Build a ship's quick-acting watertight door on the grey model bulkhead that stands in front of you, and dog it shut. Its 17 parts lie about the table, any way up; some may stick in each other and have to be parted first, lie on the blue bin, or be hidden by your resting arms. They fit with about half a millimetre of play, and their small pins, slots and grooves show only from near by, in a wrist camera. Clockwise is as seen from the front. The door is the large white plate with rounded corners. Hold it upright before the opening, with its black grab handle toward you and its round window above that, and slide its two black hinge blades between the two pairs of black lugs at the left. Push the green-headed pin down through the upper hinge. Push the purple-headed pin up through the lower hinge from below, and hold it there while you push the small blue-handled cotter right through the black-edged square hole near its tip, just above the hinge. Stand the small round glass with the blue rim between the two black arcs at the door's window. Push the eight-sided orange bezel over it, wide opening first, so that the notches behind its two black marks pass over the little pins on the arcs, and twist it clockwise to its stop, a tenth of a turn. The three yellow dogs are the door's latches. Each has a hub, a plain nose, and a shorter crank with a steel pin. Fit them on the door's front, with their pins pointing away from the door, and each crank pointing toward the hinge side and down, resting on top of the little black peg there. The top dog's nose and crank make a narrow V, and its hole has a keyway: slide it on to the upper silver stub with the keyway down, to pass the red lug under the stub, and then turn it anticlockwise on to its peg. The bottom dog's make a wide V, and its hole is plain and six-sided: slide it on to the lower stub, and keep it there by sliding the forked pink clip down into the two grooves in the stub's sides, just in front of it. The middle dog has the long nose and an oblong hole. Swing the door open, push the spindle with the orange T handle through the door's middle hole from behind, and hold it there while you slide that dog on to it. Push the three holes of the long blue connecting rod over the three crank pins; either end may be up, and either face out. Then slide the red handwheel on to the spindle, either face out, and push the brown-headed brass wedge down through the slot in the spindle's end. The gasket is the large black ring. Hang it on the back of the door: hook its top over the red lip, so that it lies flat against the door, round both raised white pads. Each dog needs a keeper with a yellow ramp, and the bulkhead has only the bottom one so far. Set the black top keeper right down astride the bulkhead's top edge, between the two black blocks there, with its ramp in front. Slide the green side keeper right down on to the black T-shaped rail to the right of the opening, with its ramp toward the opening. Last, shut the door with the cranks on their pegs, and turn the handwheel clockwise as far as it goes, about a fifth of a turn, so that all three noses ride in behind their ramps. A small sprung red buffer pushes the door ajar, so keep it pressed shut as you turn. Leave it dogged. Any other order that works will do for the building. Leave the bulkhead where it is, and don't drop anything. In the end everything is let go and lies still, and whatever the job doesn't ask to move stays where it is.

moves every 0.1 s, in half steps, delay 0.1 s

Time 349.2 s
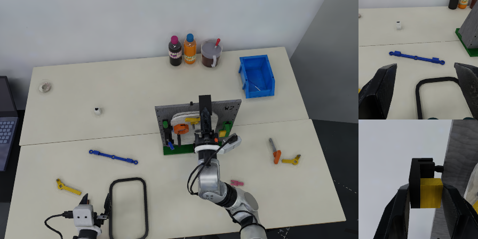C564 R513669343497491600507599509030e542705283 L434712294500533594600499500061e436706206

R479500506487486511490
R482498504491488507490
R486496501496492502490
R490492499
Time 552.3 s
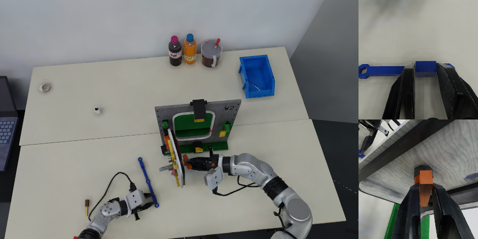C564 R501711317405531511481421558011e573692277 L474754297579552533539499408021e430702246

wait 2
L500500500500500500519
L500500498500500500519
L500500498500500500513
hold
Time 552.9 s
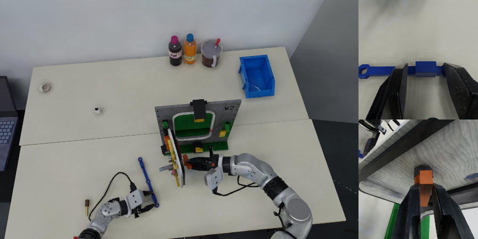C564 R501711317405531511481421558011e573692277 L474754297579551533539499408038e429702245

L487490493
L471482487
L463474485
L465468489
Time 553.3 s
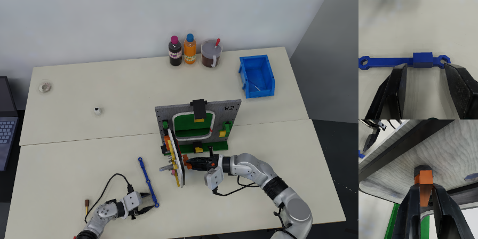C564 R501711317405531511481421558011e573692277 L470753295579553532538499407039e429701244

L478476494
L492486499
L500492504
L498496504
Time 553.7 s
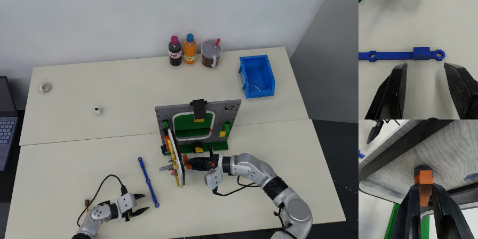C564 R501711317405531511481421558011e573692277 L467750294579552531537499407039e427698242

L498496504
L498496504
L498498502
hold
hold
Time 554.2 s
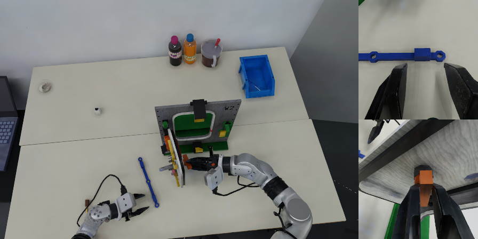C564 R501711317405531511481421558011e573692277 L467750294579552532538499407039e427698242

hold
L496500504503510512488
L493498505506520525488
L493502509509530533493
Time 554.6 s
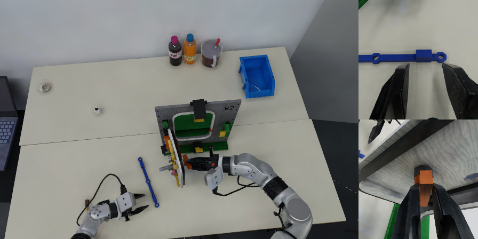C564 R501711317405531511481421558011e573692277 L467749295579553531536502407031e427698243

L497506508509532533500
L497506510511532533500
L495506512511530535500
L497506512511532535500
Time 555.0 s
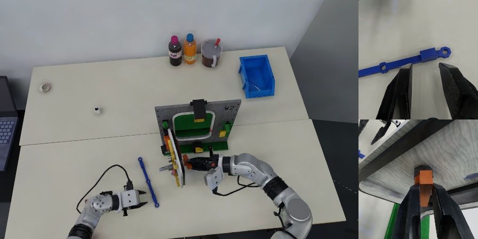C564 R501711317405531511481421558011e573692277 L467748297573565521516513402027e428696247

L497506514511532535500
L497506514511532535500
L495504514511530535500
L495504516511530535500
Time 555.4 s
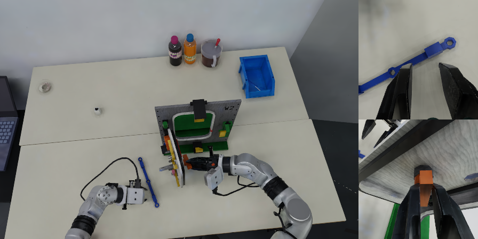C564 R501711317405531511481421558011e573692277 L467747299563577513494522403027e429694251

L494502518511530533500
L496502518511532533500
L494500518513532533500
L494500520513532535500
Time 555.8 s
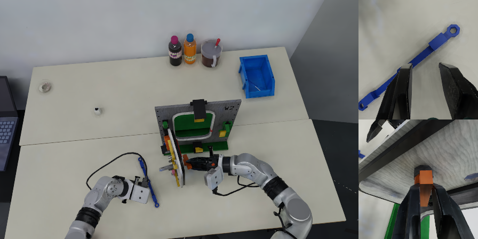C564 R501711317405531511481421558011e573692277 L467747302550586508471525407027e431693256

L494498520513532533500
L496498520513532533500
L494498522515530533500
L496496522515532535500
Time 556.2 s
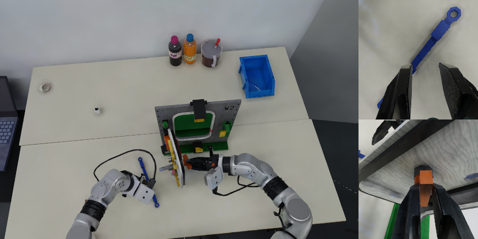C564 R501711317405531511481421558011e573692277 L466747305535593506450524417027e434692260

L496496524515532535500
L498494524515534533500
L498494524515532533500
L496492524515530533500
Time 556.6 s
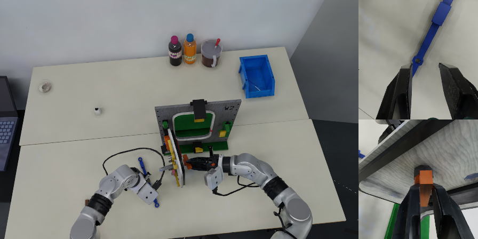C564 R501711317405531511481421558011e573692277 L466746308518598509432519430027e436691264

L496492526515530533500
L496494518512522523500
L496494518512522523500
L496492520512524525500
